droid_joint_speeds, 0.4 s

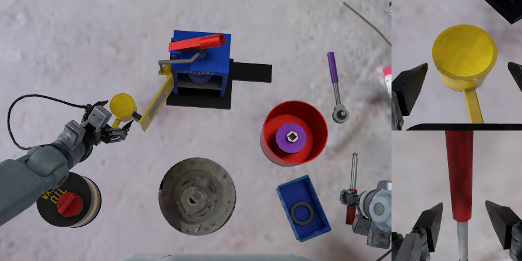R joints -75 26 -15 95 -92 21 -29, 205 -392 21, 17 -2 -99, 15 99 1, 50. L joints 37 -37 56 -72 -56 -14 0, 434 230 46, 60 -45 -67, -60 -80 0, 87. Camera 127 26 1329, 19 0 -98, 0 -100 0

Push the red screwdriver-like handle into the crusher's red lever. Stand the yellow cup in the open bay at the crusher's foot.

[0.00, 0.01, -0.01, -0.01, 0.00, 0.00, 0.00, 1.00, -0.02, -0.14, -0.01, 0.17, -0.01, 0.00, 0.04, 0.54]
